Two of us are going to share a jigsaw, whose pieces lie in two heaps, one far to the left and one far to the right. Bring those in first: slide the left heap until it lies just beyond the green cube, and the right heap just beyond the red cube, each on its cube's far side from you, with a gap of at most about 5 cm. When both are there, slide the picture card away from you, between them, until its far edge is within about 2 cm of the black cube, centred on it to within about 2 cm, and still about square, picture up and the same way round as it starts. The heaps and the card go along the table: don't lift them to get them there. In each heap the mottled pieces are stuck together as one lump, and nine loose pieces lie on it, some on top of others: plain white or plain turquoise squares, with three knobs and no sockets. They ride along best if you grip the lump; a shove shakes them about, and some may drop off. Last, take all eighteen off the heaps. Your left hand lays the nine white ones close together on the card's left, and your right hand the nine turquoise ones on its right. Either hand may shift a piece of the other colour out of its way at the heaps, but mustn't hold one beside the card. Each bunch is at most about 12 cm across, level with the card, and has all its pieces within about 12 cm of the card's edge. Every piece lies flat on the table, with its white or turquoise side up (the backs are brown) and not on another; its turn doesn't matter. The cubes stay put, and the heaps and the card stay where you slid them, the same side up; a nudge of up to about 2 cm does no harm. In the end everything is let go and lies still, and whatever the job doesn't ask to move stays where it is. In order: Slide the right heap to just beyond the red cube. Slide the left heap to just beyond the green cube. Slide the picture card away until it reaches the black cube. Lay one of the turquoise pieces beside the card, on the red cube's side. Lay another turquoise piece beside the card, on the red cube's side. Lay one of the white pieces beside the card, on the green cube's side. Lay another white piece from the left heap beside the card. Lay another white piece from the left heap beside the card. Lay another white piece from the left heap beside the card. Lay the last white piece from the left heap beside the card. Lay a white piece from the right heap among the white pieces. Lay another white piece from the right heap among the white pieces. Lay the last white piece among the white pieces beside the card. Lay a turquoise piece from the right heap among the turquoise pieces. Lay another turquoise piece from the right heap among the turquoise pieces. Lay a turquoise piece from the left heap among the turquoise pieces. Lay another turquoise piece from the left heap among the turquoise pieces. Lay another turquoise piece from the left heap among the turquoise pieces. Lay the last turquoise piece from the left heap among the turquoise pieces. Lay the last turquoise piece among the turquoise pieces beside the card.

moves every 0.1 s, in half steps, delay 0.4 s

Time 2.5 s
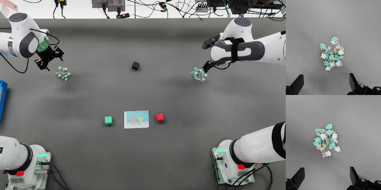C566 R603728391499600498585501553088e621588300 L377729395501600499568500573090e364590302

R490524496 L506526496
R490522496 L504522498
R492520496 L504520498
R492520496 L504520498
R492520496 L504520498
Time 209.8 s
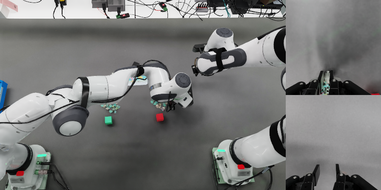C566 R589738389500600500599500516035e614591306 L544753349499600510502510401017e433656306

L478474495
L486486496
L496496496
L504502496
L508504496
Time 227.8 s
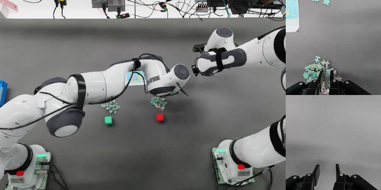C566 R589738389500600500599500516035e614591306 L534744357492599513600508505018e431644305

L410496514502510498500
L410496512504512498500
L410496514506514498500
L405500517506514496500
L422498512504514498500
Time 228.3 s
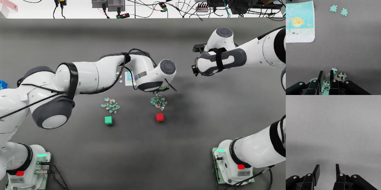C566 R589738389500600500599500516035e614591306 L521745364494599513600505507018e424632308

L418498516504514496500
L417496518506514496500
L409498522506516494500
L426496514506514496500
L424496514504514496500
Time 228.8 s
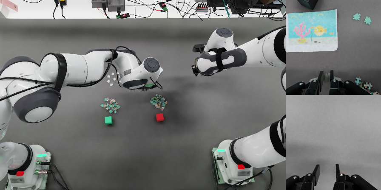C566 R589738389500600500599500516035e614591306 L506745368495599516600504506018e416621310

L422496516506514496500
L415496520506516496500
L432496514504514496500
L428496514502514498500
L425498518502512498500
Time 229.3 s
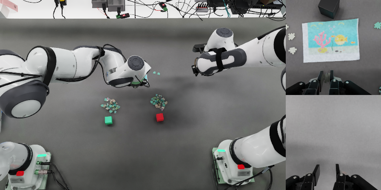C566 R589738389500600500599500516035e614591306 L490746374498598519600502503018e409614311

L419500522504512498500
L436498516504512498500
L434504516502512498500
L431508518502512498500
L450506513502512498500
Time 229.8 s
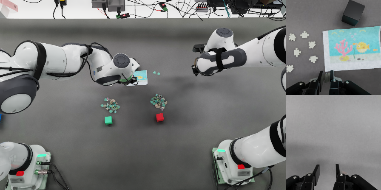C566 R589738389500600500599500516035e614591306 L475748380498598520600501502018e403610312

L470506507502512498500
L490506498502512498500
L504504494502512498500
L508506492502512498500
L508508494502512498500
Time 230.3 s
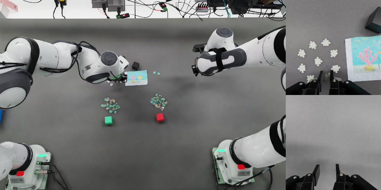C566 R589738389500600500599500516035e614591306 L464750384498598520600501502018e399608313

L510510496502512498500
L510510496502510498500
L510510498502510498500
L510512498502510498500
L510512500502510498500
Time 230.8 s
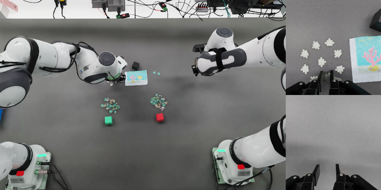C566 R589738389500600500599500516035e614591306 L462751384499598520600501501018e399608314

L512512500502510498500
L512512500502510498500
L512512500502510498500
L512514500502510498500
L512514500502510498506
L510512500502508498506
L508510500500506498506
L506506500
hold
L502498504
L502496504
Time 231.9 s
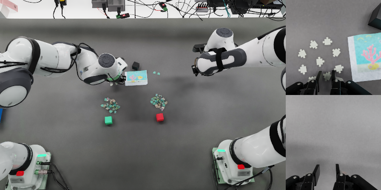C566 R589738389500600500599500516035e614591306 L463753383500598521600500498024e399608314

L502496504
L502496504
L502496504
R476504483500498498500 L480482499
R451506469 L460466495
R447506469 L458464493
R433506462502496496500 L438458484498500500500
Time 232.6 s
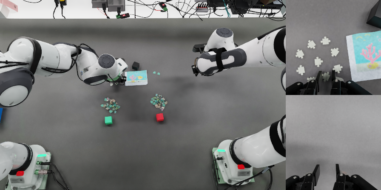C566 R589738389500600500599500516035e614591306 L463753383501598521600500496024e399609314

R429504458504496494500 L423454478494500500500
R423506454504496492500 L409454474492502500500
R441504464504496494500 L425462472494500500500
R441504464504496494492 L423464472492500500540
R439504464504496492492 L421468468490500500540
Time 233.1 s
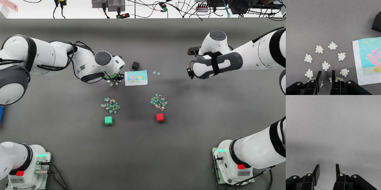C566 R581739384501600499598499518035e612591306 L458751386500598521600500496024e396607314

R431506458506494490493 L415468468488502500540
R443506466504496492500 L429472470490500500540
R439508462502496492500 L423472472490500500539
R437512462502496492500 L419472472490500500526
R429514460502494490500 L411472470488502502514
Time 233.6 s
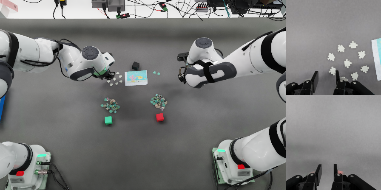C566 R567740375505600501597494522027e608591304 L444746386500599517600501494051e387601313

R445514469502496490500 L427474470490500502500
R439516468500496490500 L423474470490500502500
R435516470500496488500 L421472468488500502500
R423518470502494486500 L411472468486502504500
R435516480502496488500 L427474470488500504500
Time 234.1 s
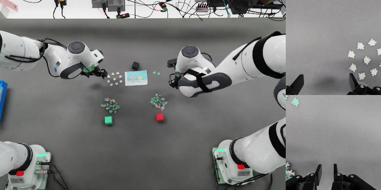C566 R555741366508600504596491525027e604591302 L430744387501599513600500492090e380598311

R431518478500496490500 L425474470490500502500
R429520476500496490500 L423474468488500502500
R421522472502496488500 L415476468488502502500
R435520480502498490500 L431476468490500502500
R433522478502498490500 L433476470492500502500
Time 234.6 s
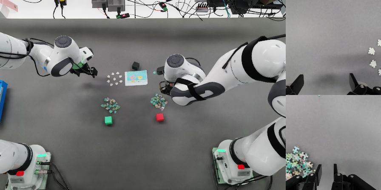C566 R544742358512599505595487529027e599593302 L417742387501600508600500490090e374595309

R436522482502498490500 L439478468492500502500
R440522484502498490500 L441478468492500502500
R442520486502498492500 L445480469492498500500
R450518489502500492500 L453480469492498500500
R460520495502500494500 L461480469494498500500
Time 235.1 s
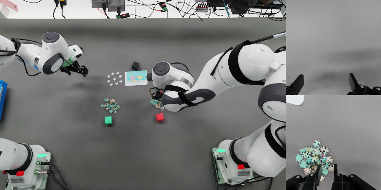C566 R533745351515599506594484531027e593596302 L404741387500600504599500488090e370593307

R468520499502502494500 L467482471
R472520501 L473482471
R474520501 L475482469
R474518501 L475482471
R476518499 L475482471
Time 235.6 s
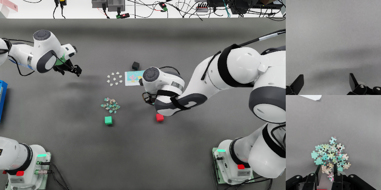C566 R526747347517598506593482533027e588598303 L396740387500600502599500488090e368592306

R476516501 L475482471
R480514503 L481482471
R484512506 L485484472
R488510508 L491484472
R490508508 L493484470
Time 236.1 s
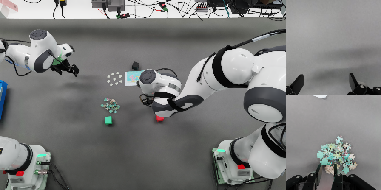C566 R523749346517598506593482532027e586600304 L392740387500600502599500488090e367592306

R490506508 L493484472
R490506508 L493484472
R492506504 L493484476
R496504502 L496488482
L498492490
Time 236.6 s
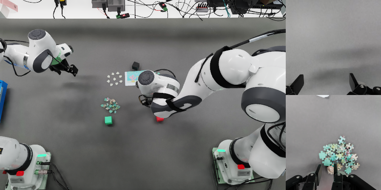C566 R522750345518598506593481532027e585600304 L391740387500600501599500488090e366592305

L500498496
R502496500 L504504500
R502496500 L504506504
R502496500 L504506504
R502496500 L504506504
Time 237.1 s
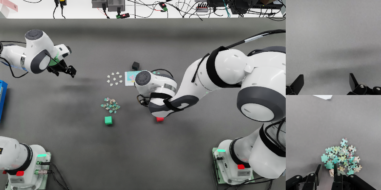C566 R520751346519598507593480531027e583602305 L390737383500600500599500489090e366590301

R502496500 L502506504
R502496500 L502506506
R502496500 L502506506
R502496500 L502506506
R502496500 L502506506
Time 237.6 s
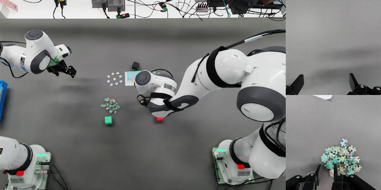C566 R520751346519598507593480531027e583602305 L390737383500600500599500489090e366590301

R506502500 L504506504
R508508500 L504506506
R508510500 L504504506
R508514500 L502502506
R510516500 L502500506
R510520498
R510522498
R510522498
R508522500
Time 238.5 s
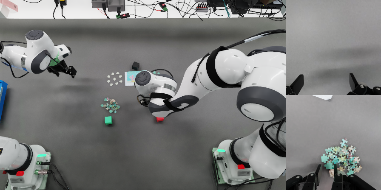C566 R520751346519598507593479532027e583602305 L390738383500600500599500489090e366590302

R508520500
R506518500
R506518502
R506518502
R504516500
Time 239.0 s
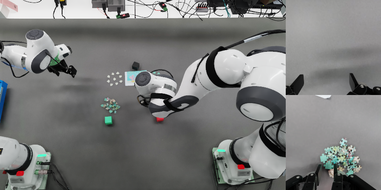C566 R521752346520598507592479532027e583602305 L390738384500600500599500489090e366590302

R502512500
R500506500
hold
hold
hold
hold
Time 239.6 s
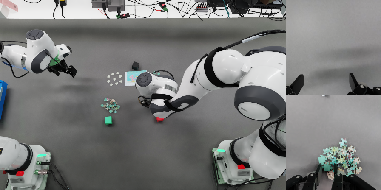C566 R522754346519598507593479531027e582603306 L390738384500600500599500489090e366590302

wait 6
R500498500
hold
R500498500500498500491
R500498500500498500491
R500498500500498500492
hold
hold
hold
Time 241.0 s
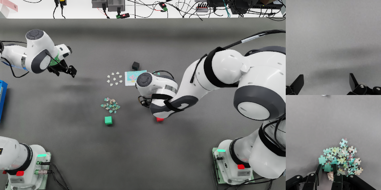C566 R522754346519598507593480532023e582603306 L390738384500600500599500489090e366590302

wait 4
R500496498
R498490498
R498490498
R500490496
R500494496
R502496494
R502498494
R502498494
R502498494
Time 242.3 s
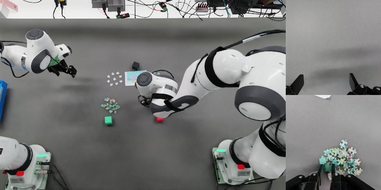C566 R521753347518598508593480532020e582603306 L390738384500600500599500489090e366590302

R504498494
R504498496
R504498498
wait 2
R500490496
R498482492
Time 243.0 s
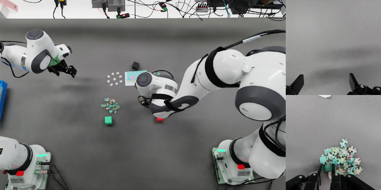C566 R521753346519598507592480533020e583602306 L390738384500600500599500489090e366590302

R498472488
R498466486
R501462478
R505462472
R505472476
R502484482
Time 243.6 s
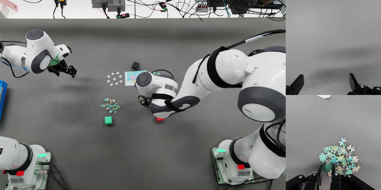C566 R521751346520598508592479533020e584601304 L390738384500600500599500489090e366590302

R500494490
R498502494
R496504494
R496504494
R494504496
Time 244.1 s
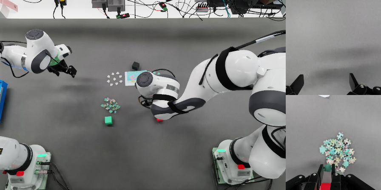C566 R522745343519598508592479533020e587598301 L390738384500600500599500489090e366590302

R496504498
R496504500
R496502500
R496502500
R496502500
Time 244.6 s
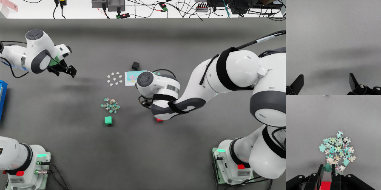C566 R522745342519598507592479532020e588598301 L390737383500600500599500489090e366590302

R496502502
R496502502
R498502502
R498502502
R498502502
R505504532502506502500
R512504560502512504500
R512504564502514504500
R514504578504524508500
R514506586506532510500
R514508590508540512500
R514508590508546514500
R512510586508550514500
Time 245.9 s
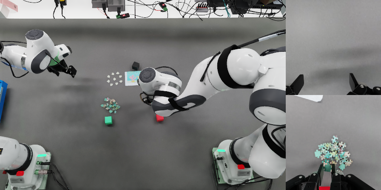C566 R524744348518598507594480528020e588598302 L390737383500600500599500489090e366590302

R510510582508550514500
R510510582506550512500
R510510582506550512500
R512512588506550514500
R513512594506550514500
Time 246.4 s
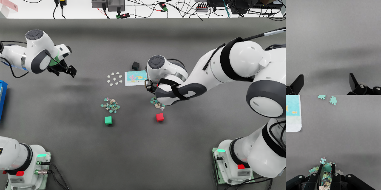C566 R528744363512599507599488503020e590599306 L390737383500600500599500489090e366590302

R517516601504542510500
R517518605502534508500
R513518600502526506500
R511526596502518504500
R512532592502510502500
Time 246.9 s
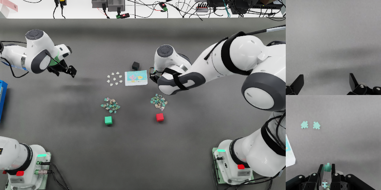C566 R532745377506600507597496474020e591601311 L390737383500600500599500489090e366590302

R506534568
R501536544
R495530526
R494524516
R494516512
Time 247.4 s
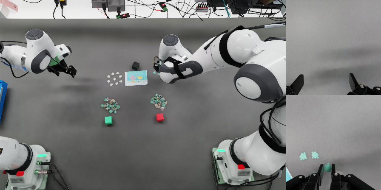C566 R536748394503600507592500461020e590606318 L390737383500600500599500489090e366590302

R494512512
R494510512
R494510512
R494510512
R494510512
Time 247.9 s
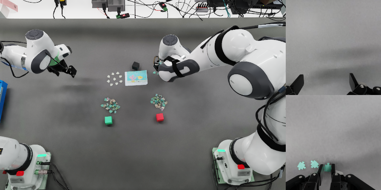C566 R537752396504600507592499461020e589609321 L390737383500600500599500489090e366590302

R494510512
R496510512
R496508512500500500507
R498506508500500500507
R500504506500500500507
R500502504
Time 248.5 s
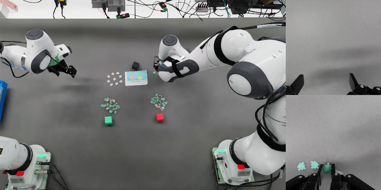C566 R536753396504600507592500461020e588609322 L390737383500600500599500489090e366590302

R502500504
hold
hold
hold
hold
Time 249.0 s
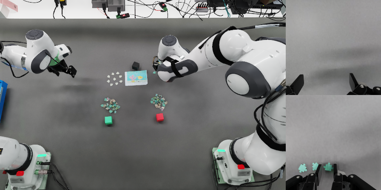C566 R536754397503600507592500461027e588610322 L390737383500600500599500489090e366590302

hold
R493482480500502500500
R485462462500506500500
R474456435498518502500
R468450411498528504500
R478456407498528502500
R485462400496534502500
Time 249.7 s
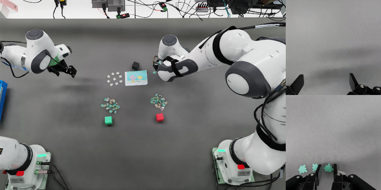C566 R536754397503600507592500461027e588610322 L390737383500600500599500489090e366590302

R491468398496540502500
R493474398496546502500
R493476398496550502500
R491480400496550502500
R491482402496550502500
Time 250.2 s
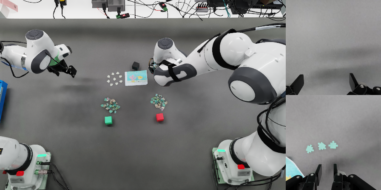C566 R527749385501600506584502446027e587606316 L390737383500600500599500489090e366590302

R489486400496550502500
R489488400498550502500
R498488424500536502500
R500492430500530502500
R502494438500526502500
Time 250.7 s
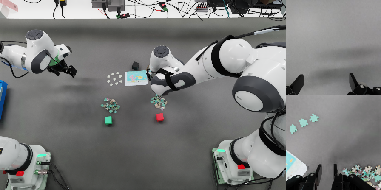C566 R521748370500600502564501424027e585603310 L390737383500600500599500489090e366590302

R502496440500524502500
R502496444500522502500
R503494450502518502500
R507496458502514502500
R509498466502510500500
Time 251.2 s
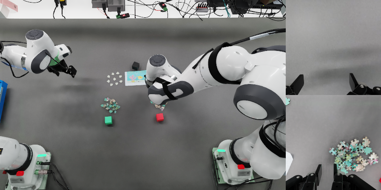C566 R517749359500600500550500414027e583602306 L390737383500600500599500489090e366590302

R511500470502508500500
R511502472502506500500
R509504472502506500500
R509508472502506500500
R509506476502506500500
